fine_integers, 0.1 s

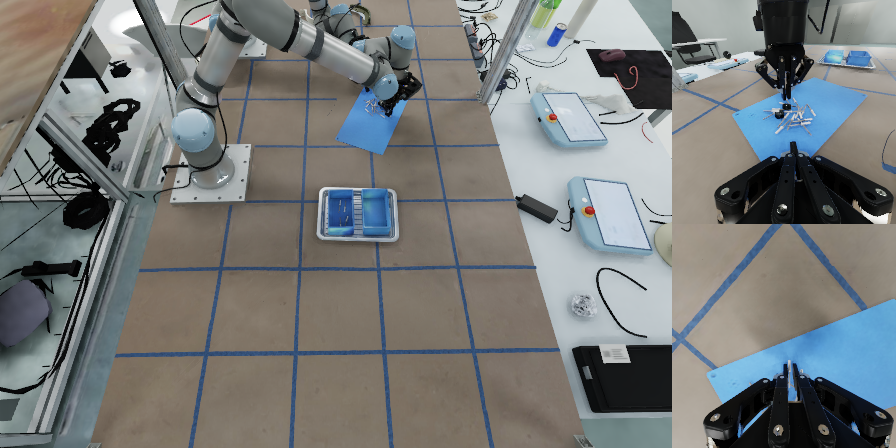R 630 -94 20, -1 0 -100, -70 -71 1, 11. L 554 42 16, 36 -75 -56, -90 -43 0, 0. Camera 419 -1112 993, 0 48 -88, 100 -1 0
63016,-9420,1997,29000,-11915,-65,1137,55371,4183,1622,20275,-12839,10819,0

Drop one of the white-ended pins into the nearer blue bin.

63020,-9441,4047,29018,-11954,14,1793,55362,4187,1621,20280,-12835,10818,3
